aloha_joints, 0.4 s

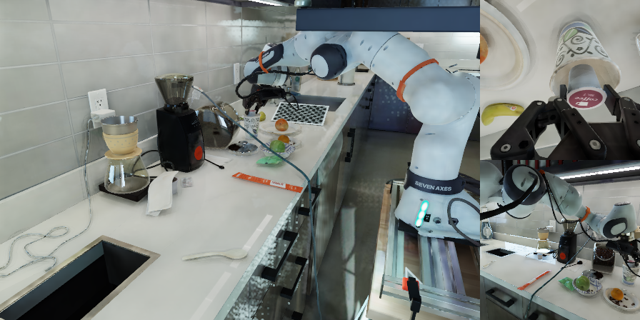R joints -22 60 -22 -59 30 143 -17, 735 -506 128, 40 -24 -89, 53 85 1, 50. Camera 113 935 491, 40 -84 -36, -90 -43 0
[-0.384, 1.051, -0.382, -1.024, 0.524, 2.489, -0.291, 0.57]

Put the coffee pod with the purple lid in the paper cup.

[-0.382, 1.047, -0.379, -1.037, 0.525, 2.502, -0.306, 0.11]
